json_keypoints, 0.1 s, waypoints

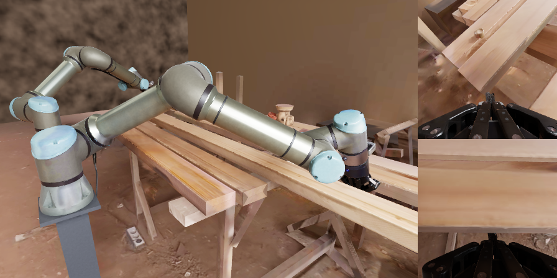R 808 -794 2, 47 -3 -88, 2 -100 5, 1. L 758 742 41, 55 -25 -80, -69 -68 -26, 1. Camera -16 -1124 463, 52 78 -34, 83 -56 0
{"right": {"points": [750.7, -789.5, 107.1, 807.5, -783.4, 1.1, 807.8, -803.9, 2.0]}, "left": {"points": [692.6, 772.1, 136.8, 751.3, 735.0, 38.4, 765.4, 749.0, 43.6]}}

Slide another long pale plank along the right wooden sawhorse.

{"right": {"points": [752.3, -790.1, 107.2, 807.6, -783.4, 0.4, 807.9, -804.2, 1.3]}, "left": {"points": [688.9, 723.6, 147.6, 746.1, 695.9, 45.4, 754.5, 714.0, 47.1]}}
